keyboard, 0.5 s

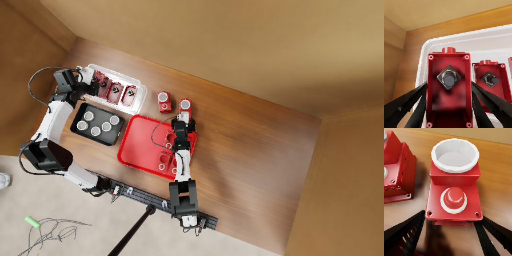R -50 926 154, 2 69 72, 100 1 -4, 83. L -539 833 341, -3 78 62, 92 27 -30, 67. Camera 944, 0 99 11, 100 0 0

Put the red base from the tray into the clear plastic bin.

R> x1 L> a1 f8 j1 x41
